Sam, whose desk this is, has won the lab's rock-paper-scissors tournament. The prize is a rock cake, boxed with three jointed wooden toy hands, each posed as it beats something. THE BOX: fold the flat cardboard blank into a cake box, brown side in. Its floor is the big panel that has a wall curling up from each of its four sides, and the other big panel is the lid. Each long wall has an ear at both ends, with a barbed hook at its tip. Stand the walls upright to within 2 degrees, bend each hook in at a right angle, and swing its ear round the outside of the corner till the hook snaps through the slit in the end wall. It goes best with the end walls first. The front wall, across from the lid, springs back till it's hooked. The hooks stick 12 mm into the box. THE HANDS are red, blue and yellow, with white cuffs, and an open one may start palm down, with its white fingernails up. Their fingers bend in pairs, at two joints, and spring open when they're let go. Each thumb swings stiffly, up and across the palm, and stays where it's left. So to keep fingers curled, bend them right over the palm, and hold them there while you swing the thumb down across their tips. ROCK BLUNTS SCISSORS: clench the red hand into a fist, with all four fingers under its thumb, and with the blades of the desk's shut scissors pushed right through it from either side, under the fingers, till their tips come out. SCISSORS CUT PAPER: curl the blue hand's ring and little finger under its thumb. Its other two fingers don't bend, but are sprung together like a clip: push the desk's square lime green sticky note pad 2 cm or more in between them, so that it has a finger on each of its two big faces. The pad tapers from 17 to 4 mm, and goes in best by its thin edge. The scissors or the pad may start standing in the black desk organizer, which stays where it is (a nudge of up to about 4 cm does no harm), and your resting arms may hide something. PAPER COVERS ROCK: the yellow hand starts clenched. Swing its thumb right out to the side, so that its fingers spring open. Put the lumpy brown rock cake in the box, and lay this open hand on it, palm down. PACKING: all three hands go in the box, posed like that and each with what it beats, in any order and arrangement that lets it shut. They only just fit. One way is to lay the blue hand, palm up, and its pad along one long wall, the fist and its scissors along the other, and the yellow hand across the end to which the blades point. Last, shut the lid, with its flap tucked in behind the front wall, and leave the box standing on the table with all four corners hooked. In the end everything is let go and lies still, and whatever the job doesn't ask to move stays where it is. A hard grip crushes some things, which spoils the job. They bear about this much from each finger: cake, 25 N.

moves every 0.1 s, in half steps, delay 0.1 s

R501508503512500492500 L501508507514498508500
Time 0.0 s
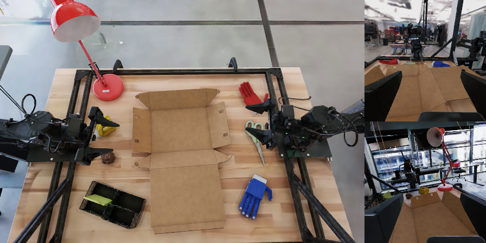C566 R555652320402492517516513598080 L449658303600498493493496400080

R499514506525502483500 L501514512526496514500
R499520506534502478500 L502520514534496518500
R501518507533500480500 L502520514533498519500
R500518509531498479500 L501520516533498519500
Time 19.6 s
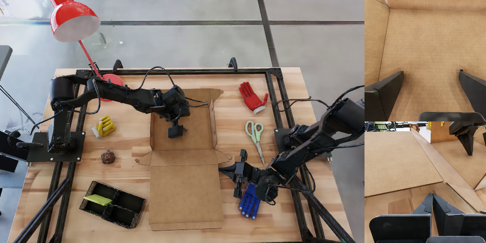C566 R538701287413544523526500597000 L506707338556583503506500400075

R490492508 L496514498
R494480513 L496514498
R495476515 L496512498
R496480514 L495514498
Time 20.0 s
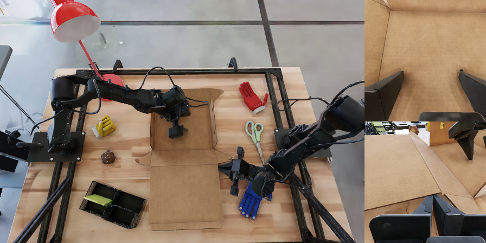C566 R535699289414545523525500597000 L506707338557582503505500400075

R496480518 L495516498
R495480524 L495518498
R497480525 L495516498
R498484523 L495516498
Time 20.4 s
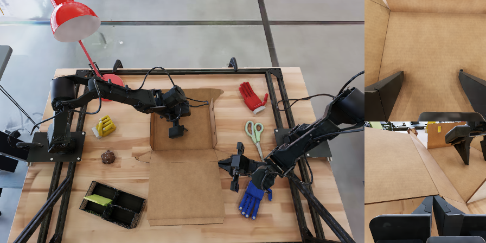C566 R535696292414545522525500597000 L507707338557582503505500400075

R500486524 L495516498
R498486528 L493516497
R499488530 L493516497
R498490528 L493518497
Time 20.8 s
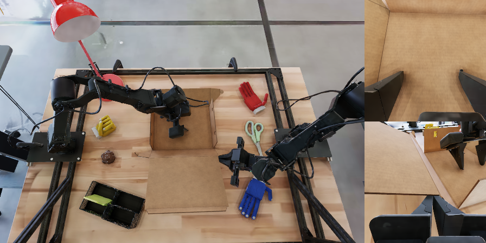C566 R534693296413545521524501597000 L507707338558582503506500400075

R500492529 L493516497
R501492531 L493516497
R500492533 L493516497
R500494529 L491516496
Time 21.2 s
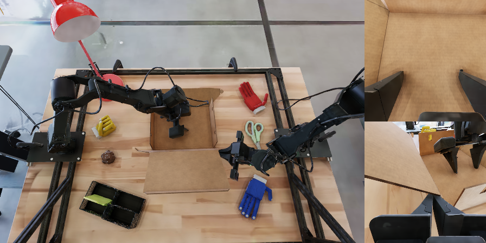C566 R534691302413545521524502597000 L507707338558582503506500400075

R500496529 L491518496
R499496530 L493518497
R500498524 L493516497
R501500518 L493516497
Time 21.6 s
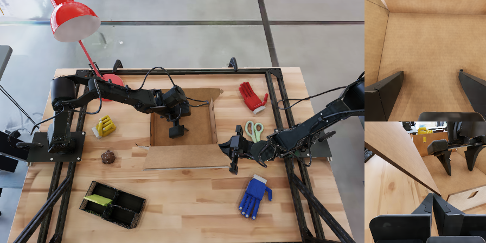C566 R534690306413545521524501597000 L507707338558582503506500400075

R500500515 L493516497
R500500515 L491516496
R502500510 L491516496
R501500507 L493516497
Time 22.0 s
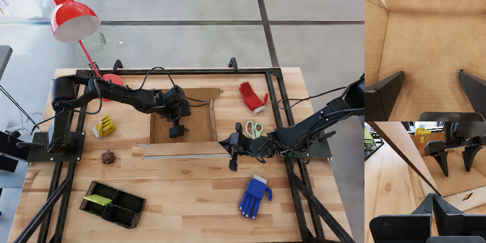C566 R534690309413545521525502597000 L507707338558582504506500400075

R500500504 L491518496
L493516497
R505502494 L493516497
R510504483 L491516496
R511506476 L493516497
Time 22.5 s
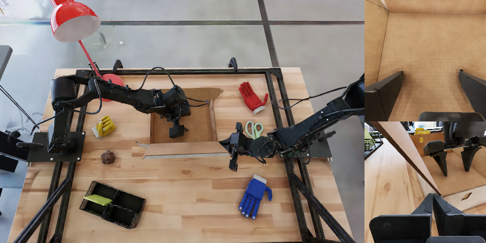C566 R534690308413545522525501597000 L507707339558582504506500400075

R508506482 L493516497
R504504486 L493516497
R503502488 L491516496
R510498492 L491518496
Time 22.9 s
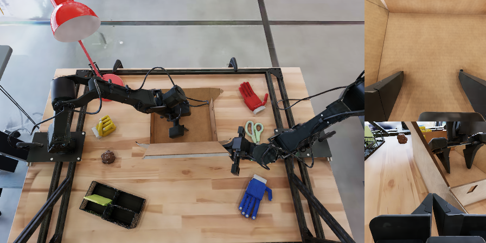C566 R536691305413545523526500597000 L507707339558582504506500400075

R515494496 L493516497
R517494497 L493516497
R514494498 L493516497
R514494498 L491516496
